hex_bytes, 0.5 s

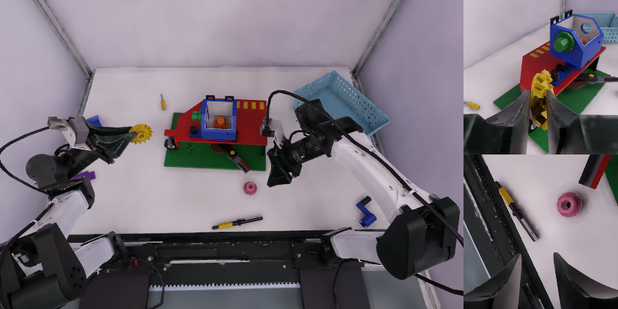R 121 680 287, -70 71 -5, 38 43 82, 34. L -266 582 373, 76 -15 64, 65 3 -76, 14. Camera 837, 1 88 47, 100 -1 0

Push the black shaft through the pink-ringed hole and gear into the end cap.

55B75C97C92D8EA3E599E80D7FD8007FB7F2806FFF
